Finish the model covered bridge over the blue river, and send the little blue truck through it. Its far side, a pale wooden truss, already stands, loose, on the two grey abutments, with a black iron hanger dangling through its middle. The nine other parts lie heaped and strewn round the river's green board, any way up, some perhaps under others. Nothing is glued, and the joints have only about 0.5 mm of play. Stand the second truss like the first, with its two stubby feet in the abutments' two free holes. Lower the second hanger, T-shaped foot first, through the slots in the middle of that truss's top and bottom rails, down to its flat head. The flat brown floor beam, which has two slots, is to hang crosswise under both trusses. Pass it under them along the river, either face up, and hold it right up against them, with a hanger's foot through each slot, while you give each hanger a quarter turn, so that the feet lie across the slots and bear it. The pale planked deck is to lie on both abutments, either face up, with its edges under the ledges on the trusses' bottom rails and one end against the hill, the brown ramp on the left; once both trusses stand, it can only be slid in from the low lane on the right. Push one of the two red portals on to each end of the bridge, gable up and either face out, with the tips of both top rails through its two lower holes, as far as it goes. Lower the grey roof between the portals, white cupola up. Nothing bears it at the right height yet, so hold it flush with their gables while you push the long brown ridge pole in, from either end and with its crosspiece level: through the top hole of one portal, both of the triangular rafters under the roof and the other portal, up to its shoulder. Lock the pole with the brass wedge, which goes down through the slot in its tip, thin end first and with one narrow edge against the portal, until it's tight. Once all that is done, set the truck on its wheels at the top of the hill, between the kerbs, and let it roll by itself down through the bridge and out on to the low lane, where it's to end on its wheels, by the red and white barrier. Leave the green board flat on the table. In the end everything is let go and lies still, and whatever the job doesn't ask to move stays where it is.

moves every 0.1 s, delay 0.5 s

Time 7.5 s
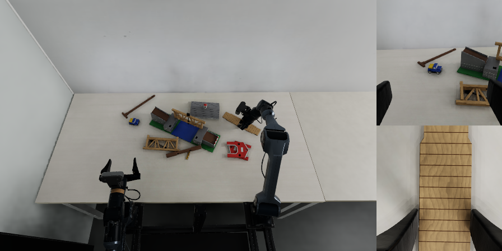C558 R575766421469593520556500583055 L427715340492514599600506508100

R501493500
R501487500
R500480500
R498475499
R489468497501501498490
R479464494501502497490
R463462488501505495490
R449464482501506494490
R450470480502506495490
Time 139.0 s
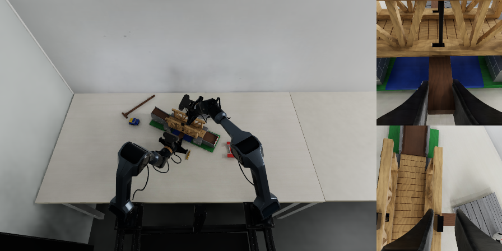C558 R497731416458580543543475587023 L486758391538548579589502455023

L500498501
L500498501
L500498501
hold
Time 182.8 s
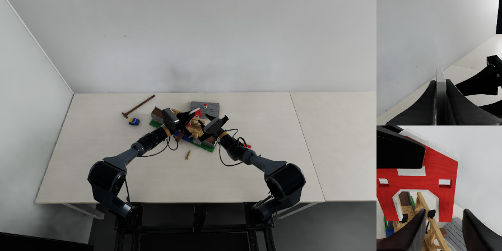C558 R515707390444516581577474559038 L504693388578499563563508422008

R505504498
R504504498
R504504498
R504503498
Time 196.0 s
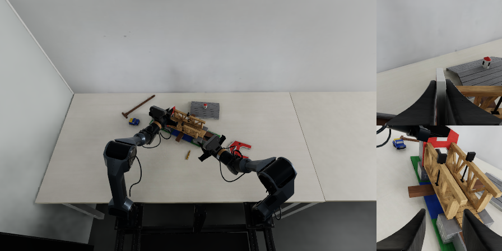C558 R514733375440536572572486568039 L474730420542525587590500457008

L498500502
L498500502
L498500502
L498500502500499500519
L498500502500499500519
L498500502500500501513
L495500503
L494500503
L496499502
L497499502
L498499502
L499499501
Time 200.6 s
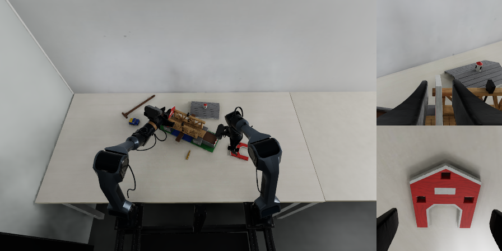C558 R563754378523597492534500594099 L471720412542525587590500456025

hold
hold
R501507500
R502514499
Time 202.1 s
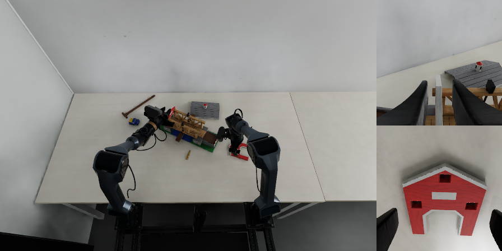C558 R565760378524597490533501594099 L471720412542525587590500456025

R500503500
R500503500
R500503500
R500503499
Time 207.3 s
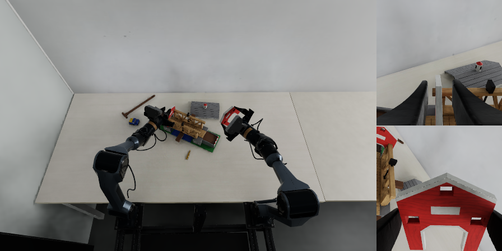C558 R545701389450531581558443558092 L471720412542525587590500456025

R429514504490482516490
R428514501491484515490
R442516499493488513490
R452518498495490510490
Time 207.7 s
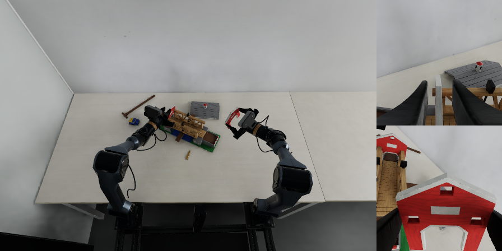C558 R550712395434533568562472573092 L471720412542525587590500456025

R469518499498494507490
R482517500501497505490
R490514501503498504490
R494513500503499503490
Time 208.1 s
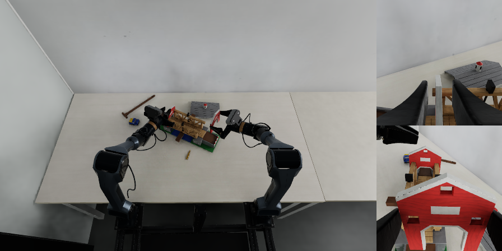C558 R529721396418531549549494587092 L471720412542525587590500456025

R495511499502499503490
R495510499502499503490
R495504499502499503490
R495498498502499502490
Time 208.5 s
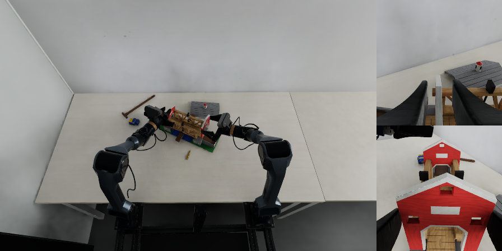C558 R520730396414529542544502590092 L471720412542525587590500456025

R495494498502499502490
R495494498502499502490
R495494498
R495494498502499502490
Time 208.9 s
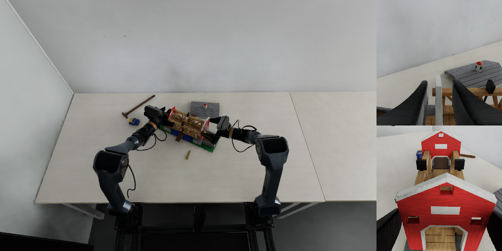C558 R520737396414528542544502590092 L471720412542525587590500456025

R496494499
R498495499
R499496500
R499497500
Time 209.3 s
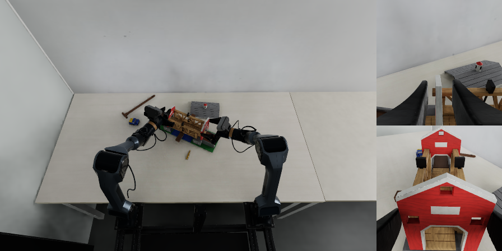C558 R520737396414528542544501590092 L471720412542525587590500456025

hold
hold
hold
hold
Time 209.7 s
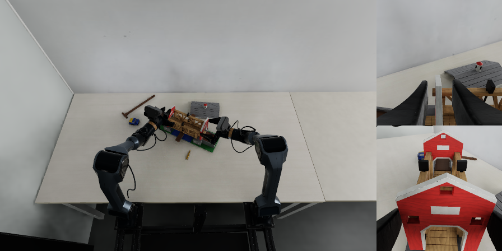C558 R519736396413526542544501590092 L471720412542525587590500456025

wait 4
R502501501
R503502502
R502503501
R501504501
R501506501
R501507501
R501508501
R501508501
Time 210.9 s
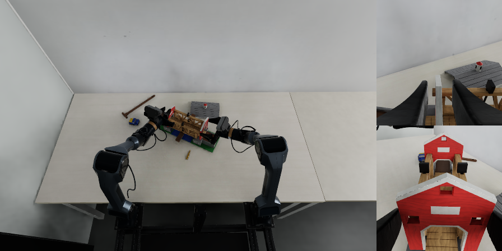C558 R518736396413526542543501590092 L471720412542525587590500456025

R500507500
R500506499
R499506498
R499507497
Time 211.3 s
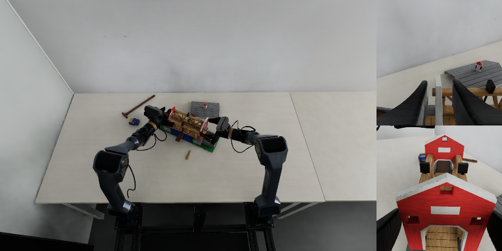C558 R518736396413525541543500590092 L471720412542525587590500456025

R499506497
R499506497
R499505497
R499505497
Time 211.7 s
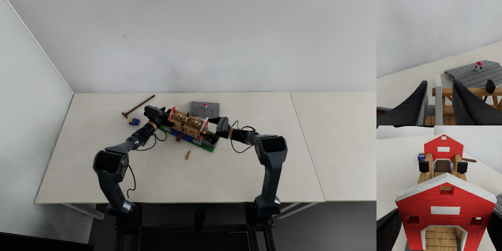C558 R518736396413525542543499590092 L471720412542525587590500456025

R501505499
R502504502
R503504503
R502505503
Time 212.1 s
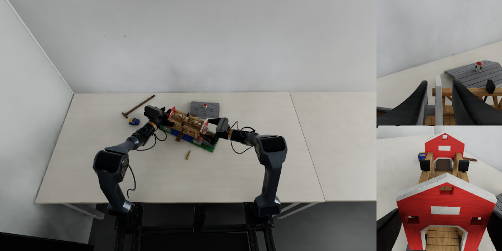C558 R518737395413525542543500590092 L471720412542525587590500456025

R501505502
R500506501
R500505501
R501505501
R501505501
R501505501
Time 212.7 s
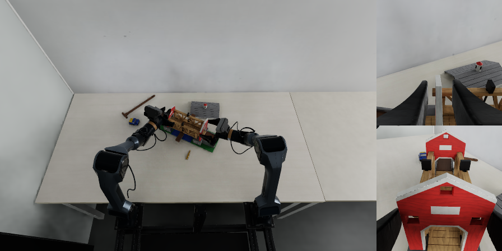C558 R518737395413525542543500590092 L471720412542525587590500456025

R501505501
R501505501
R501505501
R501503501
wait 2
R501500501
R502500502
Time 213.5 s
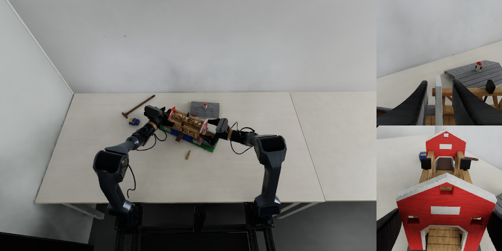C558 R518738395413525542543501590092 L471720412542525587590500456025

R500500502
R499500502
R497500502
R496500503
R495500503
R495500503
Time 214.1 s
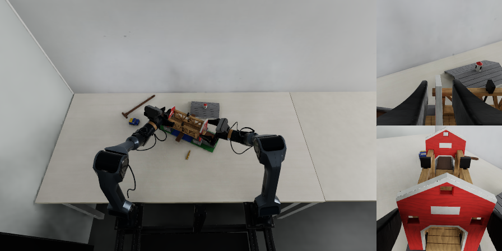C558 R518738395413525541543501590092 L471720412542525587590500456025

R495500503
R495500503
R495500503
R495500504
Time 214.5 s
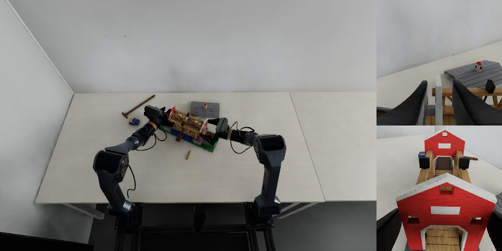C558 R518738396413525541543501590092 L471720412542525587590500456025

R495500504
R495500504
R495500504
R495500503
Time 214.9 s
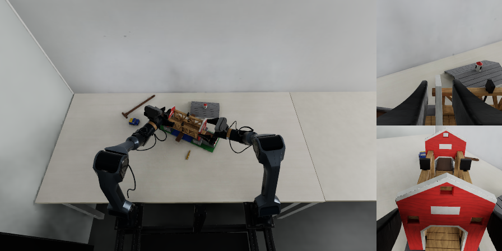C558 R516738396412525541542500591092 L471720412542525587590500456025

R495500503
R495500504
R496500503
R500500500
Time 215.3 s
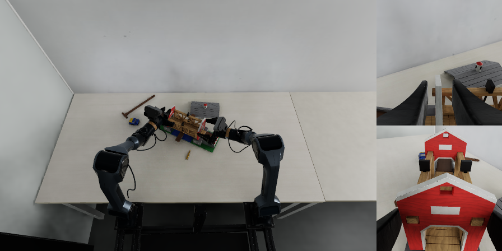C558 R515738397412525541542500591092 L471720412542525587590500456025

hold
hold
hold
R499500500500500500514
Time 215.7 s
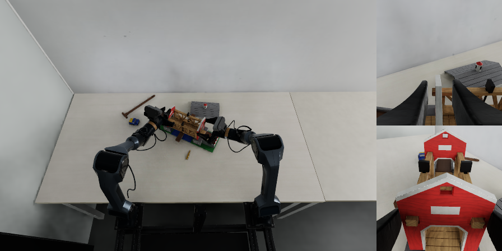C558 R515738397412525541543501590092 L471720412542525587590500456025

R499500500500500500509
R500500500500500500507
hold
hold
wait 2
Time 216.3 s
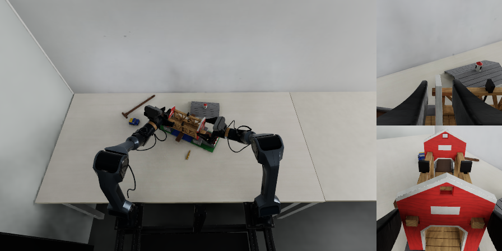C558 R515738397412525541543501590095 L471720412542525587590500456025

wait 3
R500496500 L499495500
R501492501 L497491500499499500500
R501485500 L490498507494495500500
R500477500 L483507516489492500500
R499473500 L472519525484487500500
R500472500 L465528530481483500500
R500472500 L456538532478479500500
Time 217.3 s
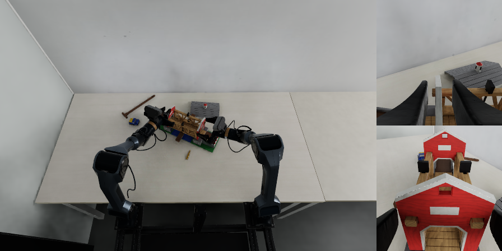C558 R515738397413526541543501590099 L471719412542525587590500456025

R501473500 L449542532476476500500
R501481500 L442541528476472498500
R501489500 L439539524477470498500
R502494501 L436537517479467498500
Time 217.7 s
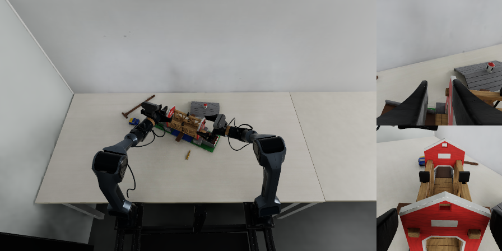C558 R514733397413526541543501590099 L465720417534534588594495466025

R502496501 L433535513480465499500
R502495501 L431531506482465501500
R502495501 L431528501483465501500
R502496501 L439523495486467501500
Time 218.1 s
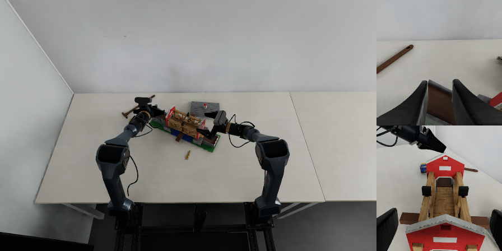C558 R514726397412525541542501591099 L448732427511555583599490493025

R502497502 L446520492488469501500
R501499501 L457517491491474500500
L464515492493479501500
L475516496495487502500
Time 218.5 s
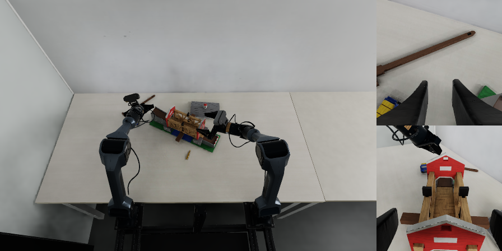C558 R514726397412526541542501591099 L426742431483571568594492532025

L484516499497493502500
L491512500498497502500
L495506501
L496503501
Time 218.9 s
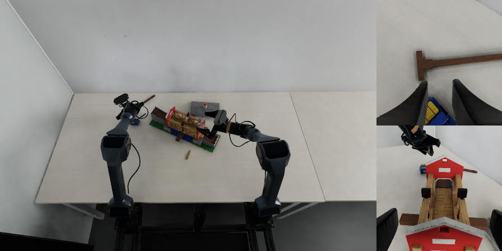C558 R514725397412525541542501591099 L410748429464578551579496562025

L496501501
L497501500
L497502500
L497502500
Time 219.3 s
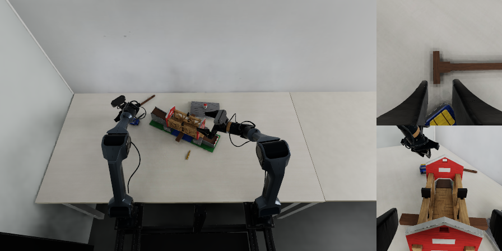C558 R514725397412525541542501591099 L406752428460579545574499568025

L497501500
L498500499
hold
hold
hold
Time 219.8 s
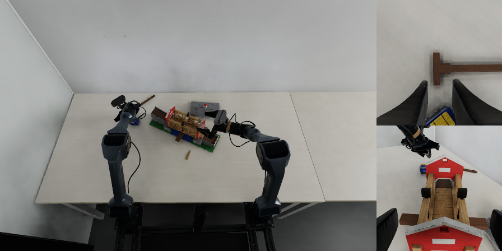C558 R514725397412525541542501591099 L405752428459579545574499568025

hold
L498509503
L497517505
L497517505
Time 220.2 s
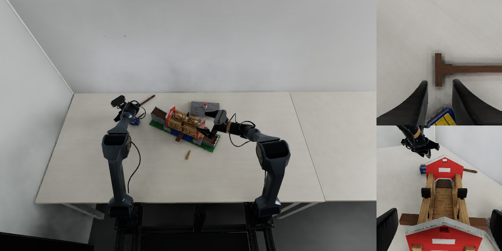C558 R514725397412525541542501591099 L405752428458579545573500568025

L498515506
L499512507
L499511508
L500510508
L500508507
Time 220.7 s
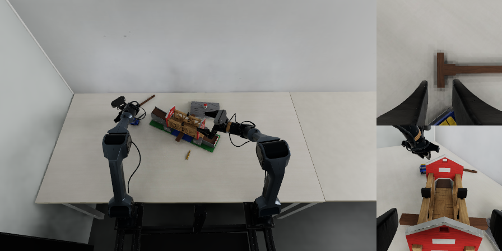C558 R514725397412525541542501591099 L404755428457579544573501569025

L500505506
L500505506
L500506506
L501507506
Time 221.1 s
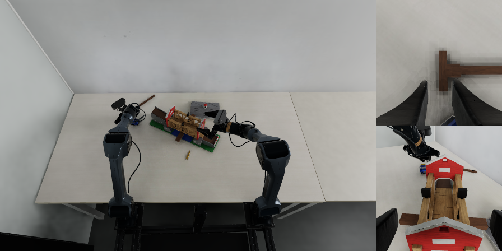C558 R514725397412525541542501591099 L403760429457580543573502569025

L502504505
L502501504
L502499504
L502499504
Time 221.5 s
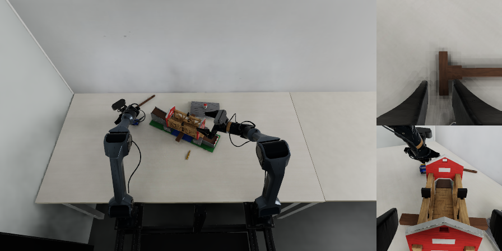C558 R514725397412525541542501591099 L402763430457579543573502569025

L502499504
L502499504
L502499503
hold
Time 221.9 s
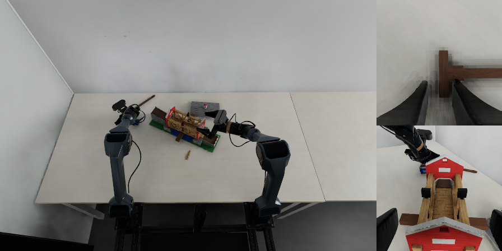C558 R514725397412525541542501591099 L402764430457580543573502569025

hold
hold
hold
L500500500500499500475
L500500500500499500475
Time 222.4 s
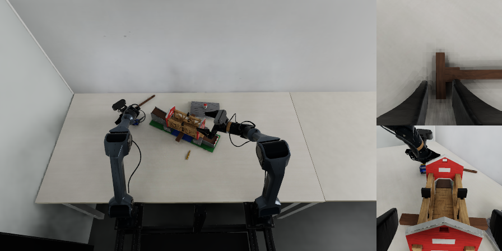C558 R514725397412525541542501591099 L402764431458579544573500568025

L500500500500500500489
L499500499499500500492
L500500499499500500492
L500500499499500500492
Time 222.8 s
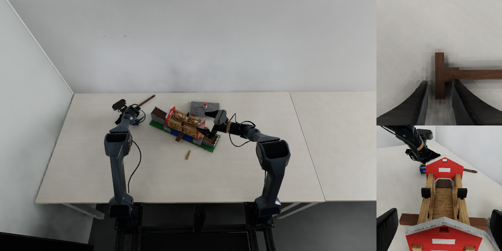C558 R514725397412525541542501591099 L402764431458579544573500568025

hold
hold
hold
hold
L500495500
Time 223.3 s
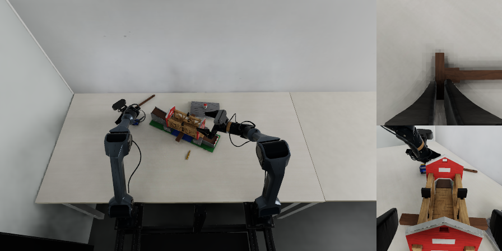C558 R514725397412525541542501591099 L402764431458579545573500568009

L500489500
L500482500
L499476500
L498471502499503501492
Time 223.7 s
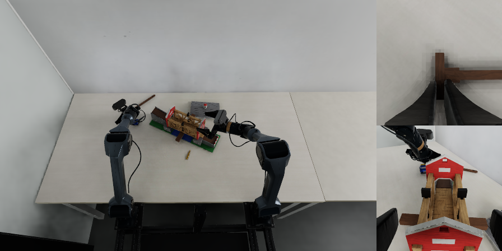C558 R514725397412525541542501591099 L402764432458579545573500568009

L497469503497505501492
L496472504494510500492
L496476504492514499492
L499478505491519497492
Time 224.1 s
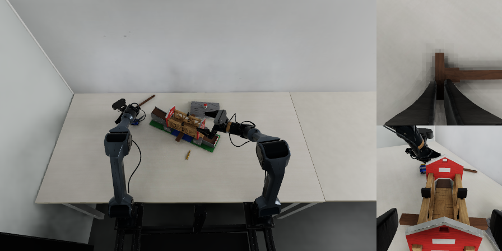C558 R514725397412525541542501591099 L402763431458580543573501568009

L503479506491523496492
L508480508493527495492
L512482508494529495492
L515480509497533495492
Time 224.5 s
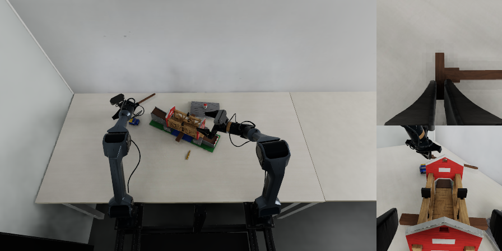C558 R514725397412525541542501591099 L401755432461582541577505563009

L518477509500535495492
L520472510504537496492
L521469510507538497492
L521469508509536498492
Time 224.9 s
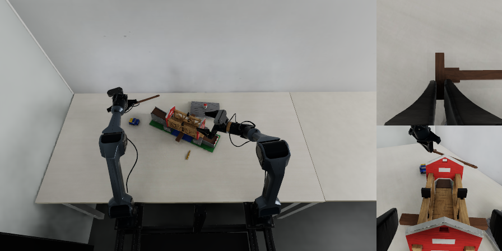C558 R514725397412525541542501591099 L402747435476588542591505541009

L520470507510533498492
L517475504510527499492
L514479503510522499492
L511488501507515499492
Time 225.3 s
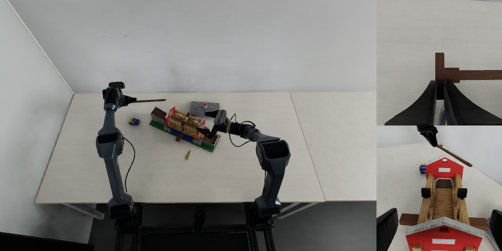C558 R514725397412525541542501591099 L407739438499588547600499502009

L509491501506509500492
L506494500503504500492
L503495500
L501494501
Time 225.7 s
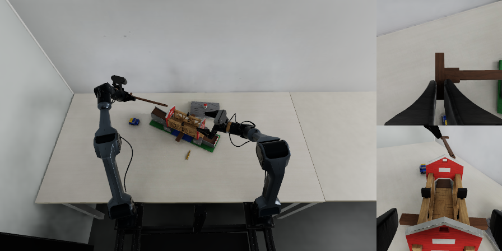C558 R514725397412525541542501591099 L413731441518583553595499469009

L501494501
L501494501
L501495501
L500497501
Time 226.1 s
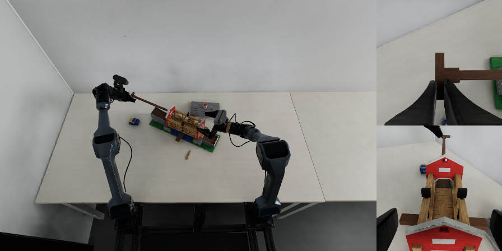C558 R514725397412525541542501591099 L416729441526580554590501456009

hold
hold
hold
hold
R500494501500501500460
